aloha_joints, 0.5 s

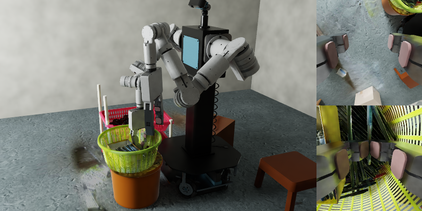R joints -49 101 39 -62 25 96 124, 402 -23 328, 0 0 -100, -97 -25 0, 14. L joints -144 -81 114 -107 -54 149 -14, 459 415 673, -5 1 -100, -69 -73 3, 102. Camera 901 1675 1273, -32 -88 -34, -94 34 0
[-2.509, -1.406, 1.991, -1.864, -0.947, 2.601, -0.251, 1.00, -0.863, 1.769, 0.679, -1.081, 0.430, 1.679, 2.163, 0.14]

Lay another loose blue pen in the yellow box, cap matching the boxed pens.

[-2.509, -1.406, 1.991, -1.864, -0.947, 2.601, -0.251, 1.00, -0.833, 1.763, 0.656, -1.091, 0.469, 1.694, 2.182, 0.14]
